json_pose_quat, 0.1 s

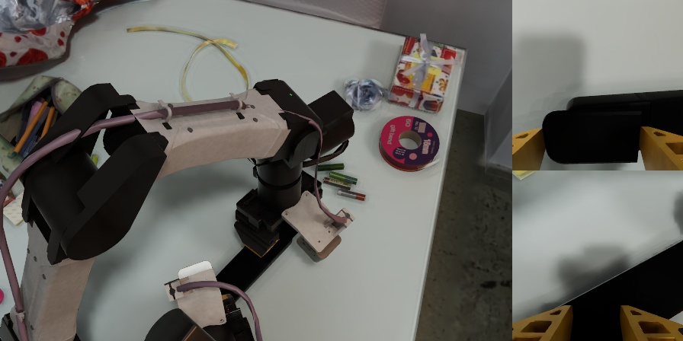R 137 19 26, 60 43 -68, 61 -79 4, 31. L 276 -51 40, -14 -8 -99, -90 43 9, 60. Camera -76 -125 841, 47 15 -87, 30 -96 0
{"right": {"position": [0.137, 0.019, 0.026], "rotation": [0.113, -0.865, -0.300, -0.386], "gripper": 0.031}, "left": {"position": [0.276, -0.051, 0.040], "rotation": [0.081, 0.535, -0.841, -0.004], "gripper": 0.060}}

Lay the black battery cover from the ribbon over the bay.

{"right": {"position": [0.134, 0.018, 0.023], "rotation": [0.113, -0.869, -0.307, -0.372], "gripper": 0.030}, "left": {"position": [0.280, -0.049, 0.039], "rotation": [0.081, 0.546, -0.834, -0.001], "gripper": 0.054}}
